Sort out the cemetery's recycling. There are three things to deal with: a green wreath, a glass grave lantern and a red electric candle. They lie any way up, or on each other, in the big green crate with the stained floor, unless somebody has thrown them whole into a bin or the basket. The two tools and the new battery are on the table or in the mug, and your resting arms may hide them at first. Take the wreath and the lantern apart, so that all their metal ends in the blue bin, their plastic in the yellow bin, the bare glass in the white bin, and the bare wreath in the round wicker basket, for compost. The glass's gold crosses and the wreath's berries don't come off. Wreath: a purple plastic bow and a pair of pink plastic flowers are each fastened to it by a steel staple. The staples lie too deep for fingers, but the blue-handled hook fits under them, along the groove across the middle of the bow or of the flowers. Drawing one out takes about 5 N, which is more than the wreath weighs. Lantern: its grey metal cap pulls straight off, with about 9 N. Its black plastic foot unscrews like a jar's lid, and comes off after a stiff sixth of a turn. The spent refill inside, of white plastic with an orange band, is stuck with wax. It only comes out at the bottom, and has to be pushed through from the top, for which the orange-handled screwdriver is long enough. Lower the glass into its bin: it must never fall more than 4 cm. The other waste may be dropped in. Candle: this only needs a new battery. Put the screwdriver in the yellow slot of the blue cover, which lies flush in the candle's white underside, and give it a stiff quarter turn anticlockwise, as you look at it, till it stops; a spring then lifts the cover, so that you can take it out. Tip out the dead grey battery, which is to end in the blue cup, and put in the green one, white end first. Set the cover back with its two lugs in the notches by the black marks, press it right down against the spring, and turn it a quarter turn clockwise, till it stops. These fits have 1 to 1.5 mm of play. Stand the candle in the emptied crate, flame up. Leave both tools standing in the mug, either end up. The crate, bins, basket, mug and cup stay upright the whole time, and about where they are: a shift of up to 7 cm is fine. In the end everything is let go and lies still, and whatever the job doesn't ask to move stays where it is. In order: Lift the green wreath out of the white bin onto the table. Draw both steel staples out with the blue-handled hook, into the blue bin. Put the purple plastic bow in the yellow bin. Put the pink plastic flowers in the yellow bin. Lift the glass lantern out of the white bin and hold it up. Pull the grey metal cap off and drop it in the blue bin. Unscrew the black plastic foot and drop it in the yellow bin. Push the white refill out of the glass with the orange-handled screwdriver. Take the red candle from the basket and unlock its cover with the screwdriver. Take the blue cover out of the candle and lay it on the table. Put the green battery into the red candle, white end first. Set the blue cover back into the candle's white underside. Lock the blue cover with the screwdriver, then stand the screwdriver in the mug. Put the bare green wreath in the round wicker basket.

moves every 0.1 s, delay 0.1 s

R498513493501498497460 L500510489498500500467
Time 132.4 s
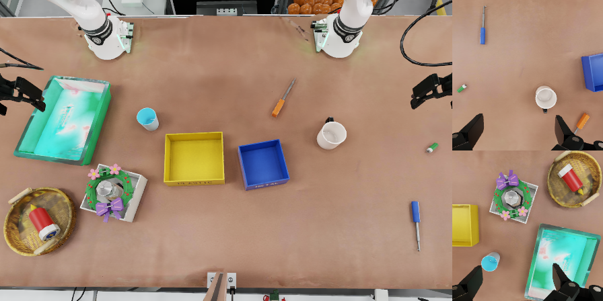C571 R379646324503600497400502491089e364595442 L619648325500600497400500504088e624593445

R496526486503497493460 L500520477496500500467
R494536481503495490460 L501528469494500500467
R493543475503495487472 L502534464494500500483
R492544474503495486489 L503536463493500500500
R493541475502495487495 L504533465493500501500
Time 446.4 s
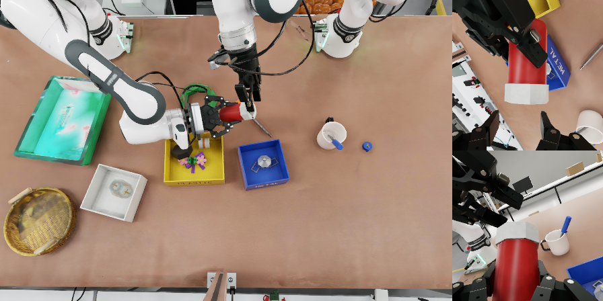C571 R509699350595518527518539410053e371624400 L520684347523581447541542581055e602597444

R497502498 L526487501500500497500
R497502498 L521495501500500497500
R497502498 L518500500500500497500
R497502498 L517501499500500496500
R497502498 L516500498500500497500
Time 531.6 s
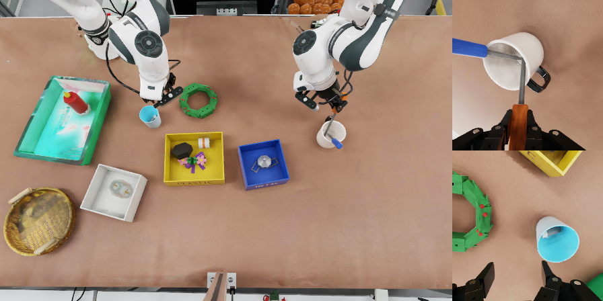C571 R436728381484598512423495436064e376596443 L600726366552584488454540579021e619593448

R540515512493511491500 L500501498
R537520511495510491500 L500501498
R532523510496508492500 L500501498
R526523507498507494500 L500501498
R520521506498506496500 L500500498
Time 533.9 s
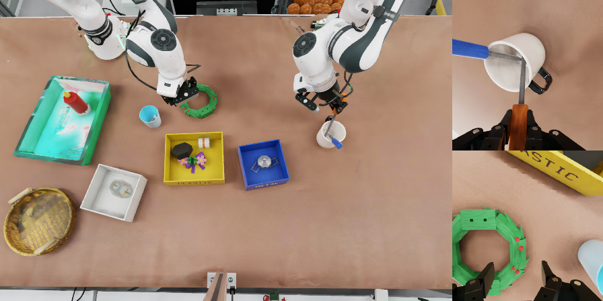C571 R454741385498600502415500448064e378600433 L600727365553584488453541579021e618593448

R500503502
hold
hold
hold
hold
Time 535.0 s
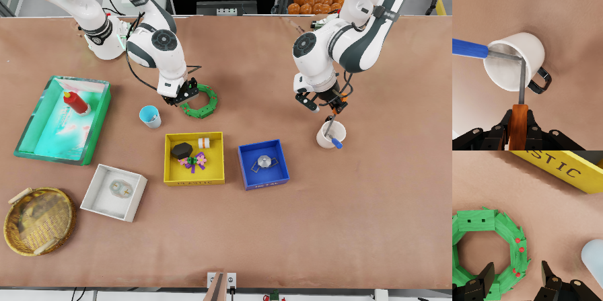C571 R454744385499600500414499449064e379601431 L600727366553584488453540578021e618593448

R501509501
R501509501498502500500
R500508501
R500508501
R500509501
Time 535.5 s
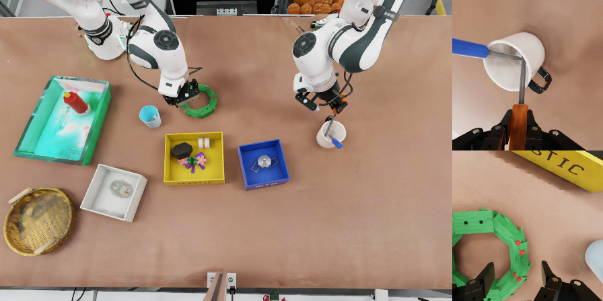C571 R454747386499600498413498451064e380602430 L600727366553584488453540578021e618593448

R500508500
R500509500
R500509499
R500508499
R500508499
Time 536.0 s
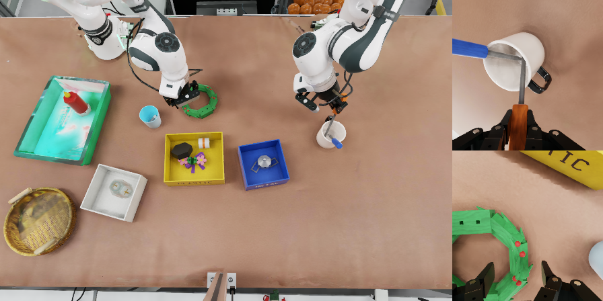C571 R454750386498600498413498451064e381603428 L600727366553584488453540579021e618593448

R501508499
R501507499
R501508498
R501509498
R502508497
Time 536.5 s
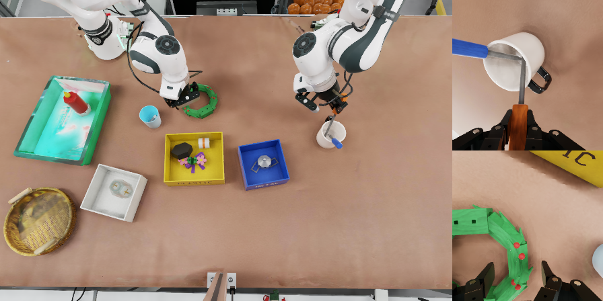C571 R454753386498600498413498451064e382605426 L600727366553584488453540579021e618593448

R502508497
R502508497
R503507497
R503508496
R503508496
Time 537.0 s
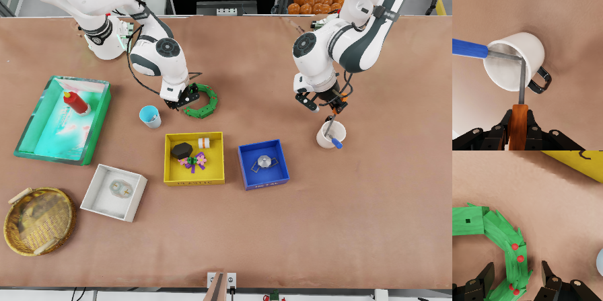C571 R453757387499600498413498451064e382606424 L600727366553584488453540579021e618593448

R504507495
R504505495
R504502495
R504501495
R504500495
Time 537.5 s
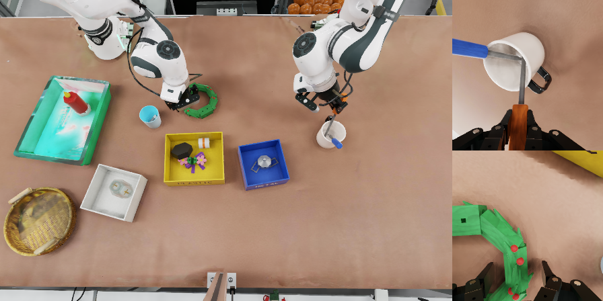C571 R453759387499600498413498451064e383607422 L600727366553584488453540579021e618593448

R504499495
R504499495
R504499494
R504499494
R503499495
R503500495
R503500495
R503500495
R503500495
R503500495
R503500496
R502500497
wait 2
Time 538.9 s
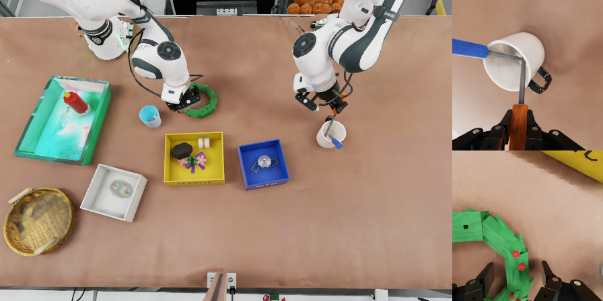C571 R455759386499600498413498451064e383608421 L600727366553584488453540579021e618593448

hold
R498499500
R498499501
R498499500
R498499500
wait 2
R499499500499500500460 L500500500500500500520
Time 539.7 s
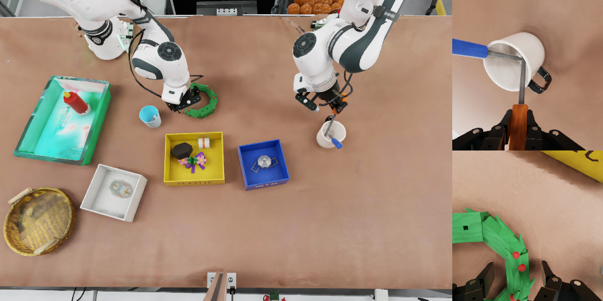C571 R455759386499600498413498451064e384608421 L600727366553584488453540579021e618593448

R499499500499500500460 L500500500500500500520
R499499500499501500460 L500500500500500500520
R499499501500501500460 L500500500500500500514
R499499501500500500470
R499499501500500500471
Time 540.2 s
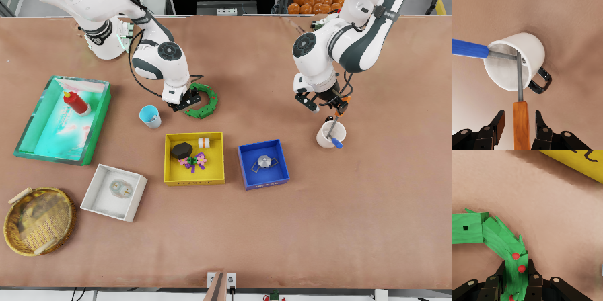C571 R454759385499600498413498451029e384608421 L600727365553584488453540579041e618593448

R499499501500500500471
R499499501500500500471
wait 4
R499486501 L496489502
R499473501 L491477503
R495455497500503500490 L483459504
R490439492499505500490 L476445505
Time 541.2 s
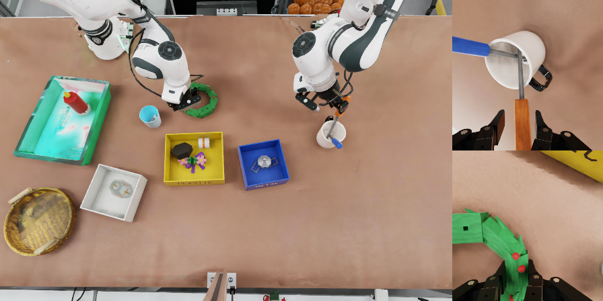C571 R455758386499600498412498452029e383607423 L599724366554584489453540579041e619593448

R477431481498510500490 L476434505
R465430474498514500490 L480430505
R456434471498517500490 L488427504
R452438471498518500490 L493426503
R455446475498517500490 L496448502
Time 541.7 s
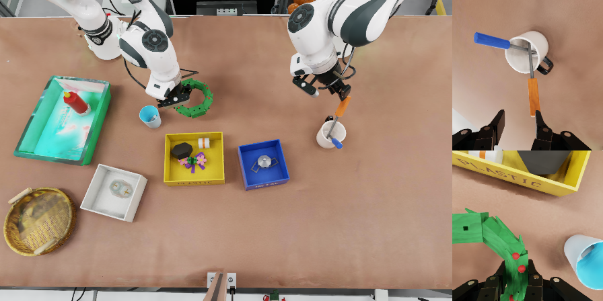C571 R448736377499600499405498468029e377598437 L593701367554584489453540579041e627592454

R460453478499516500490 L497470501
R467461482499514500490 L498489501
R468466480499515499490 L498499501
R469468477500516498490 L498501500
R471470477500516498490 L498501500
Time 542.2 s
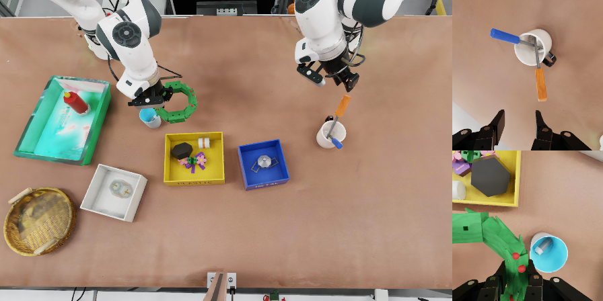C571 R435722368497600498401497488029e374594450 L592690367552585489453539579041e632592458

R470471474500517498490
R470472473500519498490
R474474475500518497490
R472477474500519497490
R471479472500520497490
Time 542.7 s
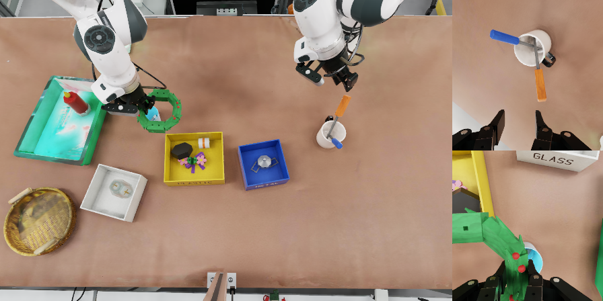C571 R423715358496600498400497509029e373594452 L592690368552585489453540579041e632592458

R472481474500519497490
R471483472500519497490
R470486470500520498490
R472488471500519498490
R471491468501519498490
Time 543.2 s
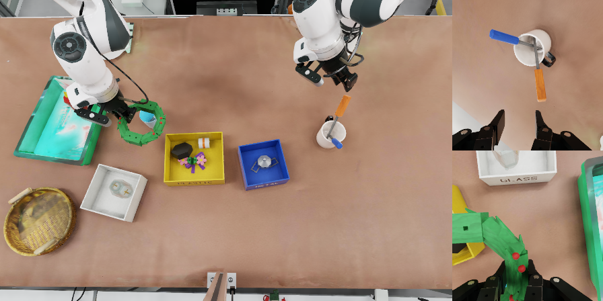C571 R411710349497600498405498532029e371594451 L592690368553584489453540579041e632592457

R469494465501520498490
R471496466501518498490
R469497463501519498490
R468498462501519499490
R470498464501518499490
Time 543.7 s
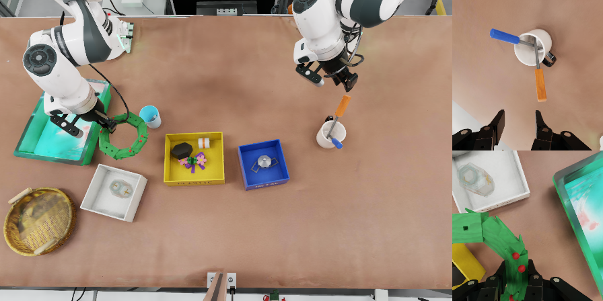C571 R399708339498600498416499555029e368594445 L592690368553584489453540579041e632592457

R468499463500519499490
R467500462500519499490
R469500465500518499490
R468501464501518499490
R467502463501519499490
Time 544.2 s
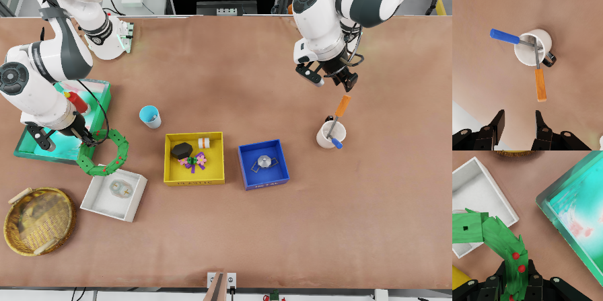C571 R387709328498600499432500573029e364597437 L592690368553584489453540579041e632592457

R469502464501518499490
R467503462500519499490
R466504461500519499490
R468504464500518499490
R467506463500518499490
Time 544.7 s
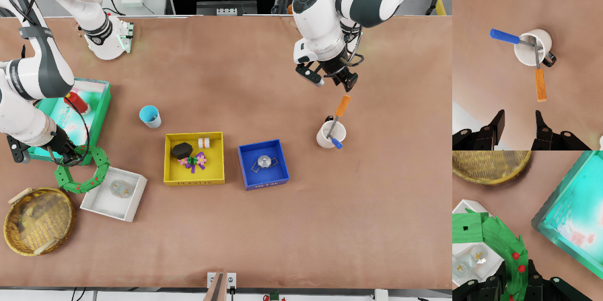C571 R375710317498600499452500587029e359600429 L592690368553584489453540579041e632592457

R466508463500519499490
R468508464500518499490
R467511464500518499490
R467514463500518499490
R468515465500517499490
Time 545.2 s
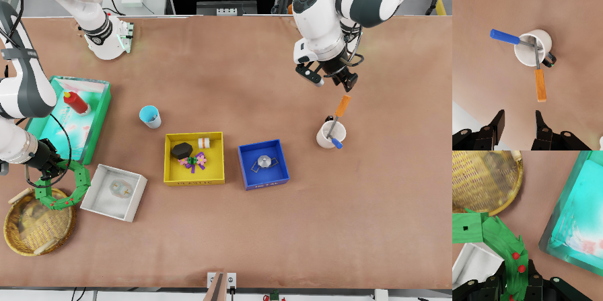C571 R363714307499600499474500596029e355606420 L592690367553584489453540579041e632592457

R468518464500517499490
R468520464500517499490e492528467
R469521465500517499490e493529468
R470523465500517499490
R473525465500517498490
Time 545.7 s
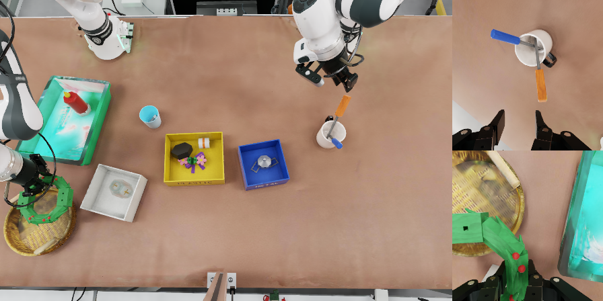C571 R350721297498600500495500600029e352613410 L592690367553584488453540579041e632592457

R475526465500517498490
R476529466500516497490
R477532467500516497490
R482527471500513497490
R488528476500510497490
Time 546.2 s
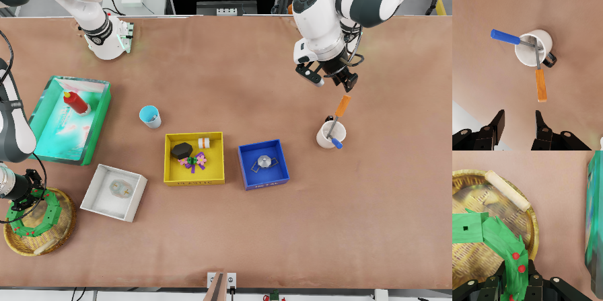C571 R339732287498600500516500599029e349624401 L592690367553584488453540579041e632592457

R494527481500507497490
R498525485499506497490
R500517488499504497490
R501514489498503497490
R501512490498502498490
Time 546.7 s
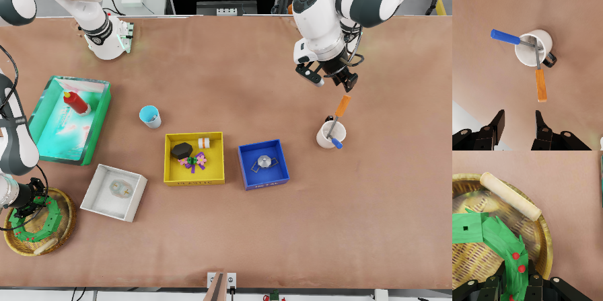C571 R336742284498600502523498597029e347632395 L592690367553584488453540579041e632592457

R502512490498502498490
R502511491498501498490
R501511491497501498490
R501511491497501498490
R500510491497501498490
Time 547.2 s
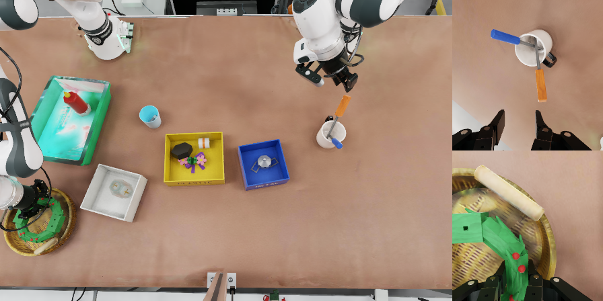C571 R336747284498600502523498597029e347635394 L592690367553584488453540579041e632592457

R500510492498501498490
R500507492498501498527
R500504492498501498527
R500501491498501498527
R500501492498501498520
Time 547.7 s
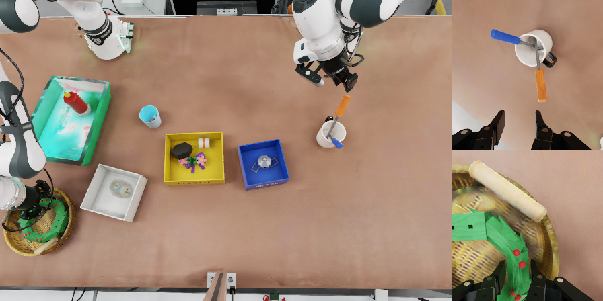C571 R336749283498600502523499597042e347636393 L592690367553584488453540579041e632592457

R501502494498501498506
R502505496
R502505497
R502505498
R502505498
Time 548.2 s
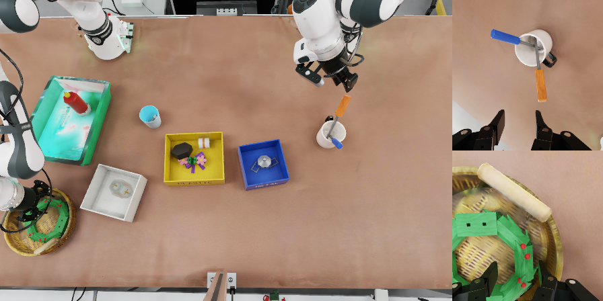C571 R336748282498600500523500597056e347636393 L592690367553584488453540579041e632592457

R502505498
R502505498
R502505498
R502505498
R502505498
R501503499
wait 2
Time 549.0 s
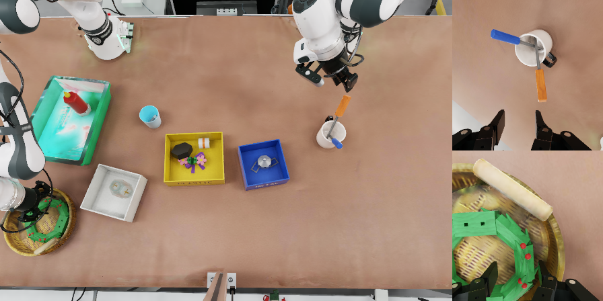C571 R336750282500600500525500597056e347637393 L592690367553584488453540579041e632592457

R500487499
R500474499
R500455500
R501440504
R502428508
R502423510502498499500
